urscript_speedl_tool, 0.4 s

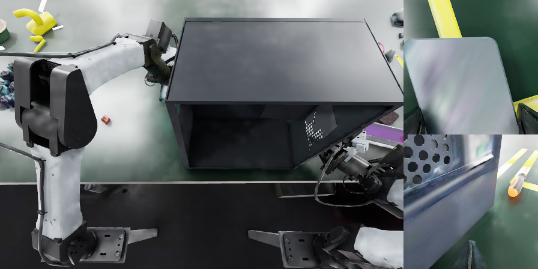R 342 490 225, -55 26 79, 82 2 57, 0. L -120 510 484, 13 90 41, 96 0 -30, 77. Camera 554, 0 89 45, 100 0 0

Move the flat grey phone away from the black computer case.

speedl(in_tool([0.005, -0.004, 0.013, 0.00, 0.00, -0.01]), a=5) # right
rq_move(255) # right
speedl(in_tool([-0.026, -0.111, -0.012, 0.08, -0.01, -0.15]), a=5) # left
rq_move(68) # left
